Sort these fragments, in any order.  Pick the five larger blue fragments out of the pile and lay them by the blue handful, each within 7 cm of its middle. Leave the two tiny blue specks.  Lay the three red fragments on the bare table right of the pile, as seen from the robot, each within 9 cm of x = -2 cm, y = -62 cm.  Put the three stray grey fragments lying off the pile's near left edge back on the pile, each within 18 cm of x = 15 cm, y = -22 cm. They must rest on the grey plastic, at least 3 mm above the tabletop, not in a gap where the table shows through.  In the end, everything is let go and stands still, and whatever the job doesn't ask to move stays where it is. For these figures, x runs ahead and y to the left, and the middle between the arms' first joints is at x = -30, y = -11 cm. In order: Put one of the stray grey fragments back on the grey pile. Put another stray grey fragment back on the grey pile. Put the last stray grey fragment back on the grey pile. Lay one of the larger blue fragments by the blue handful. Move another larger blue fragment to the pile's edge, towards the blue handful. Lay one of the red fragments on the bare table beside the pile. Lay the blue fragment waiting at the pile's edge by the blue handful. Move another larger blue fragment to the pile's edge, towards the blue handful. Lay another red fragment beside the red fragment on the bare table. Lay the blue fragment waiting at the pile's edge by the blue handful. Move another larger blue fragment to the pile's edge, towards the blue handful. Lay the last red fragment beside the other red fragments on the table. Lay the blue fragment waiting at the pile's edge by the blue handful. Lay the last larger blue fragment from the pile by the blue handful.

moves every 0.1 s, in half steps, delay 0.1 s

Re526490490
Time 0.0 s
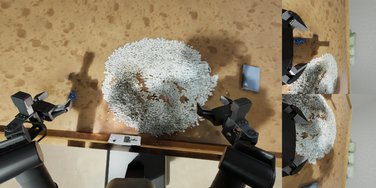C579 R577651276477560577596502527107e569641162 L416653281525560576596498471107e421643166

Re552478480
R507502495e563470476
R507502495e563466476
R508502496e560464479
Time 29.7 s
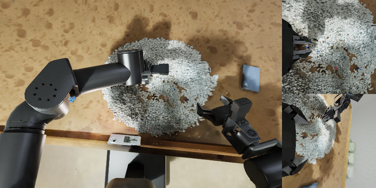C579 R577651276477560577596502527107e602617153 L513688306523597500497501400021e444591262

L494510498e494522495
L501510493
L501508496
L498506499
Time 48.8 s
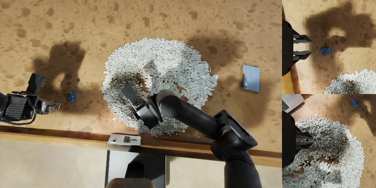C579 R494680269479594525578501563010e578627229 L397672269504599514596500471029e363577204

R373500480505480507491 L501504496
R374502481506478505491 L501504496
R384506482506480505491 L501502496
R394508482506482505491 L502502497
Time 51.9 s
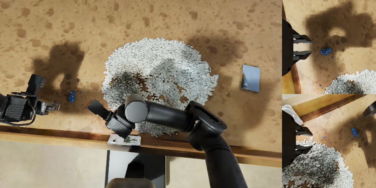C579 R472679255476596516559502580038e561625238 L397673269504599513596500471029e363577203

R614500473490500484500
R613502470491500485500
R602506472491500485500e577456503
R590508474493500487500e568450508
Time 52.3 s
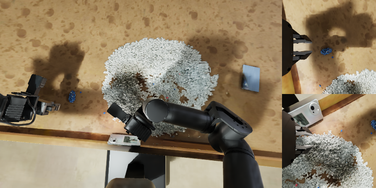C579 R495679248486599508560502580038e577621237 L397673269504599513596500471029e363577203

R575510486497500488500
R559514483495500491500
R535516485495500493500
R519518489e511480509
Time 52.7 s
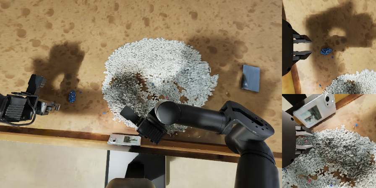C579 R508682244494600505560500580038e587614237 L397673269504599513596500471029e363577203

R509512492e506480512
R507502503
R502500501
hold
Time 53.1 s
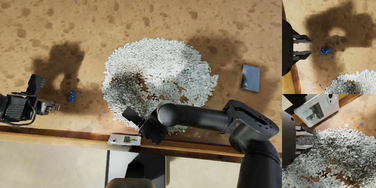C579 R510684243495600504560500580038e588612238 L397673269504599513596500471029e363577203

hold
R503504500
R506506499498500499500
R508508496
R505510497
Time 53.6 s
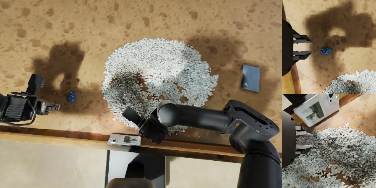C579 R511684243495600503560500580038e588612238 L397673269504599513596500471029e363577203

R507510495500500497482e503486510
R508510493500498497482e503484510
R509508502501498498489
R506508499
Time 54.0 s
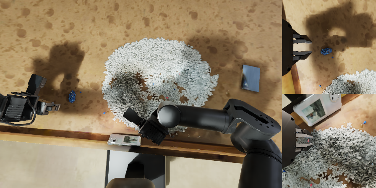C579 R512686242496600503559500580022e589610239 L397673269504599513596500471029e363577203

R507506498
R507508495
R504508495
R502508494e502494504
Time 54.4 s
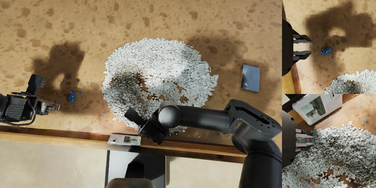C579 R513687242496600503560500580021e589610238 L397673269504599513596500471029e363577203

R505508494e502492504
R506506499
R504506498
R504506498
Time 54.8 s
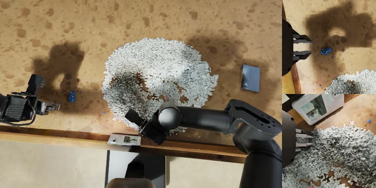C579 R513688241496600503559500580021e590610239 L397673269504599513596500471029e363577203

R500500500
hold
hold
hold
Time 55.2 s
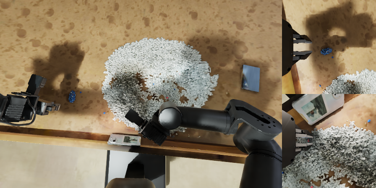C579 R513688241496600503560500580021e590610239 L397673269504599513596500471029e363577203

hold
R500502500
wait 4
R500504500504500498500
R500504500509500495500
R500504497505500497479
R499502494500500500479
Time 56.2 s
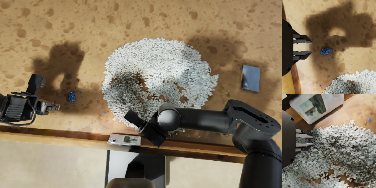C579 R513689242498600507560495580016e589610239 L397673269504599513596500471029e363577203

R501502496498500499490
R501504493
R499504492
R497504490
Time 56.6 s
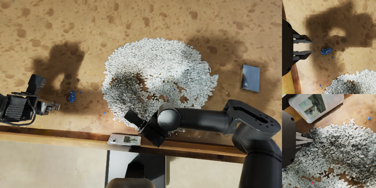C579 R514688243499600508560494580000e589610239 L397673269504599513596500471029e363577203

R497504490
R497504490
R497504490
R497504490
R497504490
R497504490
R497504490
R497504490
R497504490
R501504493
R501502493
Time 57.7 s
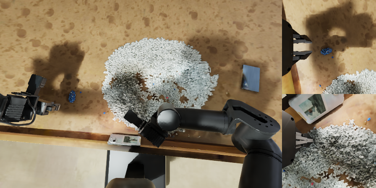C579 R513689242499600508560495580000e589610239 L397673269504599513596500471029e363577203

R501498493
R501494493
R500484497499500502530
R500478500500500500530
R492476507503500500522
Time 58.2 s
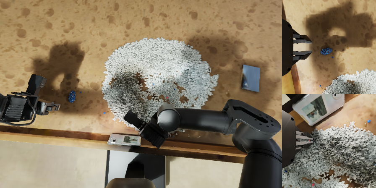C579 R513687241499600506560496580016e589610239 L397673269504599513596500471029e363577203

R482478506502500501506e487474526
R488494503e491478521
R502508501
R504510498
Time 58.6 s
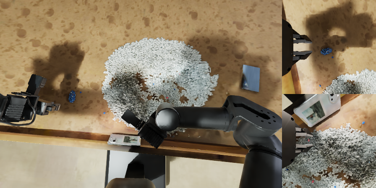C579 R511684242498600507560495580029e588606242 L397673269504599513596500471029e363577203

R502504497
hold
hold
R501506496500500500491
R502510494501500498491
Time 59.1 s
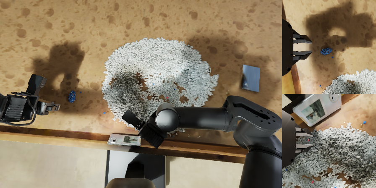C579 R511685242498600507560495580028e588607242 L397673269504599513596500471029e363577203

R502510491500500497494
R501508493
R501506496e499490507
R502506497e502488507
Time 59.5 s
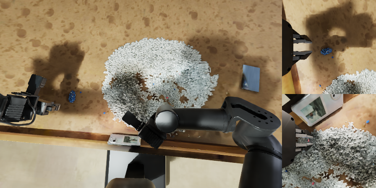C579 R512687240500600507560495580021e587607242 L397673269504599513596500471029e363577203

R503504502
R503504500
R503506500
R504506498
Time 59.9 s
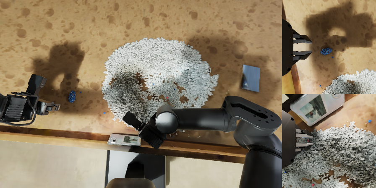C579 R512688240500600508560494580021e587606242 L397673269504599513596500471029e363577203

R504506495
R504508495
R504508495e503492502
R500500500
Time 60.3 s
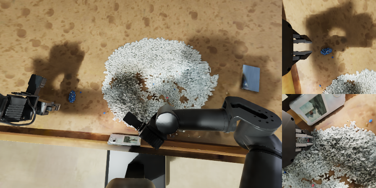C579 R513689240499600508560494580021e588606242 L397673269504599513596500471029e363577203

hold
hold
hold
R500502500
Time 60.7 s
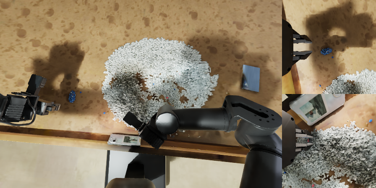C579 R513689240500600507560494580021e587605243 L397673269504599513596500471029e363577203

R500504500
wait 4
R500502500504500498500
R500502500509500495500
R500502500507500495500
R498502496
R498502496
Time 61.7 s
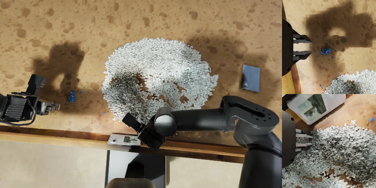C579 R513689241502599512560489580021e586606243 L397673269504599513596500471029e363577203

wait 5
R500502497501500498500
R500502497504500498500
R500502497503500500479
R500500497500500500479
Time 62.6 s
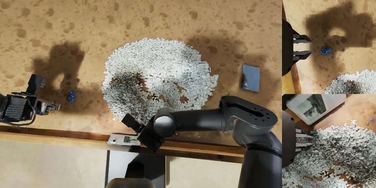C579 R513689241503599513559487579016e586606243 L397673269504599513596500471029e363577203

R499502494498500499490
R499500494498500499490
R500500497499500502490
hold
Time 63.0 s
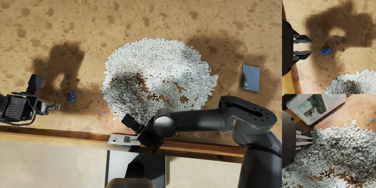C579 R513689240504599513559487579011e586606243 L397673269504599513596500471029e363577203

hold
hold
hold
R504484498500504500490 L506516499500502500500
R508468499500508500490 L511530499499506502500
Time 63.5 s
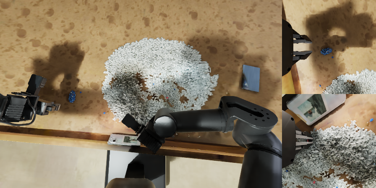C579 R513688240503599513560488579011e587606243 L397673269504599513596500471029e363578204

R540464511500514503490 L545532492496512502500
R572466522502520504490 L576526492494516501500
R601474527502526504490e598446445 L607518491494522501500
R614482527502526504490e599444428 L620514491493524502500
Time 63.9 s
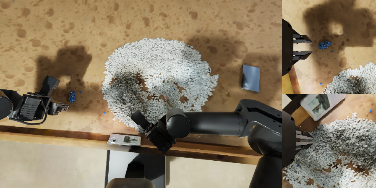C579 R523683242503599512569490572011e598601237 L407678269503599511593501463029e366582211

R624488530502528501490 L628510490494526501500
R623490529500528503490 L626508490494526501500
R623492529502528504490 L624506489493526502500e555556572
R623492529503530502490 L623508493496524502500e565560572
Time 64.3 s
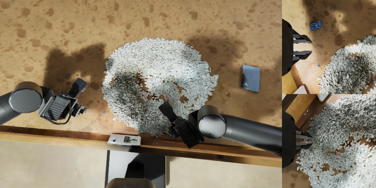C579 R548681246502599511582493557011e615590221 L432680267502600506585501447029e374589226

R626494529502530501490 L617514491496522499500
R624496530500528503490 L602514487494520501500
R626498531502528504490 L569524484496516502500
R626498531503530502490 L545534482499514502500
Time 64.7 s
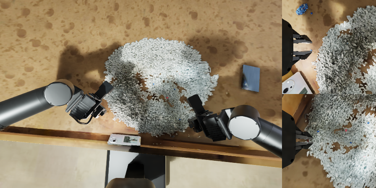C579 R573681251500599510592496540011e624582204 L454682265502600503576500435029e386599238

R626500529502530501490 L514534483499508502500
R624502527500528503490 L501528483497506500500
R614504527502526501490 L495514491
R604506527502524501490 L497506495
